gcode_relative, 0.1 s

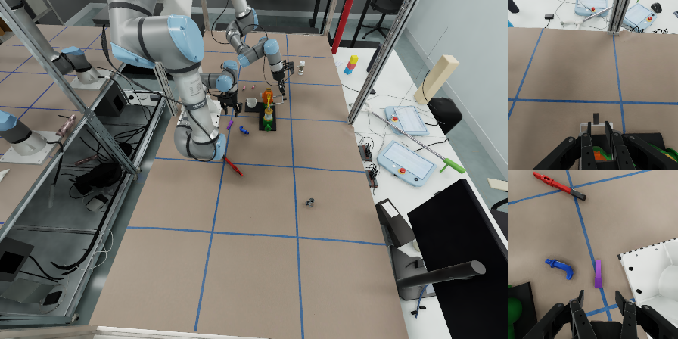R 210 -63 62, -5 -13 -99, -95 30 1, 66. L 538 94 132, 34 1 -94, 3 -100 0, 30. Camera 402 -1118 1009, -2 56 -83, 100 6 1

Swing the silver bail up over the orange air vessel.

T1 G91 G1 X-0.7 Y-1.5 Z-5.8 A0.0 B0.0 C0.0 S33.6
